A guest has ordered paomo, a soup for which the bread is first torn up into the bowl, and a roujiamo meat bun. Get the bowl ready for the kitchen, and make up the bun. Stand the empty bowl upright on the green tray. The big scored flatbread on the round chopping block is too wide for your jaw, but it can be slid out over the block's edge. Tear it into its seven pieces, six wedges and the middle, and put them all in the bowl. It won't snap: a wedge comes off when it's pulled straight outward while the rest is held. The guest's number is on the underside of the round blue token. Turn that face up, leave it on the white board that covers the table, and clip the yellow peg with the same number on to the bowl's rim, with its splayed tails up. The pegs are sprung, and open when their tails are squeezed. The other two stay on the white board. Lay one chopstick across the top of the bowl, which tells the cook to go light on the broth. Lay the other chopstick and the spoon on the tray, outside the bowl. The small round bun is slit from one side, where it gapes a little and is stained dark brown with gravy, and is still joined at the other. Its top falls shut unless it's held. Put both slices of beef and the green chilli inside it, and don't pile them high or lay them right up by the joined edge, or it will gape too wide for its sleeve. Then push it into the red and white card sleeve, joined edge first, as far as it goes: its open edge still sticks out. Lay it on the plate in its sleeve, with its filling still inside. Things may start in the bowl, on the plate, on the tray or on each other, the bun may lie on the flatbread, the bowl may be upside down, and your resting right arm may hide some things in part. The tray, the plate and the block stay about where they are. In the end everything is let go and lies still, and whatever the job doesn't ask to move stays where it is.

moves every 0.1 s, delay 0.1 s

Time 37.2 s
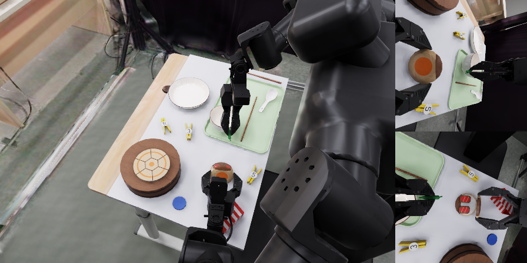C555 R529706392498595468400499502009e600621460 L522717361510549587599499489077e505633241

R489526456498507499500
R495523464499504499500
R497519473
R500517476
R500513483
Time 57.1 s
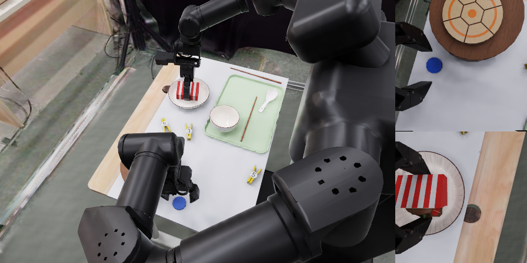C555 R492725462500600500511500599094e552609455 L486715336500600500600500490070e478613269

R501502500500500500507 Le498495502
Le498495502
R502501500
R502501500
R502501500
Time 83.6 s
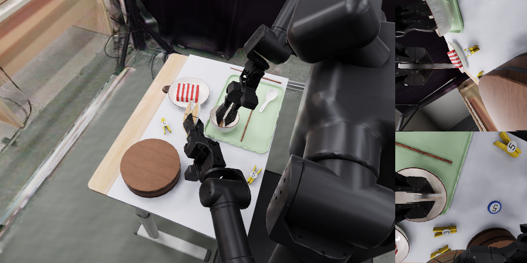C555 R524717415466593483406468510019e595599468 L495692404483520596412454494009e530659262

R500499497
R500499497
R500499497
R500498497
R500498497
R500499497
R499499497
R499499497
R499499498
R500499498
R500499498
R500499498
R500499498
R500499498
R500499498
R500499498
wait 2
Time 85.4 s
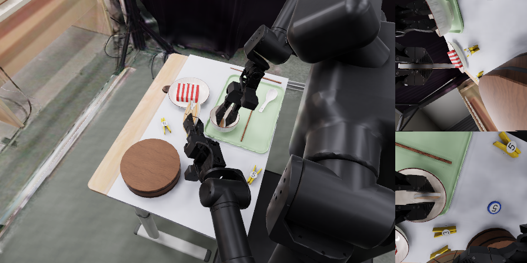C555 R525717415467593483406468510022e596598468 L495692404483520596412454494009e530659262

hold
R501488501
R503476502
R501461505499500501500
R499452507498499502500
R480459514491494505507
R477477514491494505507
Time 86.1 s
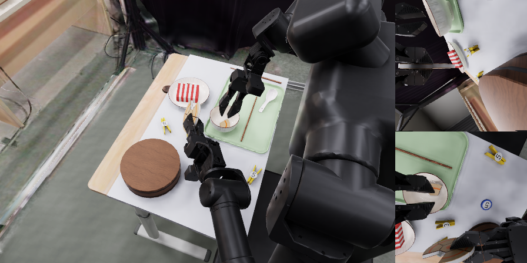C555 R526702414467591476405468508022e609593467 L495692404483520596412454494009e530659262

R469481528490493506505
R479485515491493503500
R467483526490492505506
R461479520483487506506
R468487524490492505505
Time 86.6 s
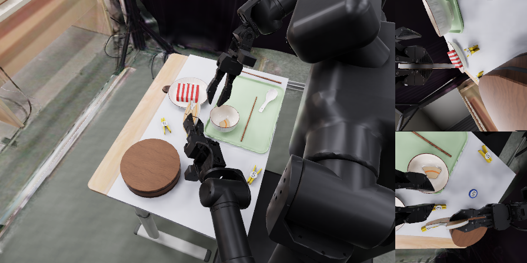C555 R514692421466580450408461500030e606593467 L495692404483520596412454494009e530659262

R471492517492493504500
R468489509487490505500
R469501503490492504500
R477513494495495501500
R486519484498497500500
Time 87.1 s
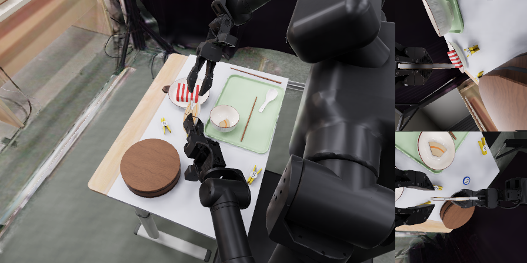C555 R498687425469565431412453495034e582597468 L495692404483520596412454494009e530659262

R488520482
R492520481
R492518481
R495510489500500499466
R498503496500500499466
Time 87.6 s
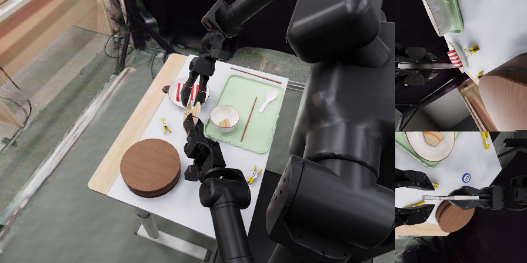C555 R493696416470565430412453494029e572603465 L495692404483520596412454494009e530659262

R498500500500500500476
R499500500500500500492
R499501501500500500492
R499501501500500500492
hold
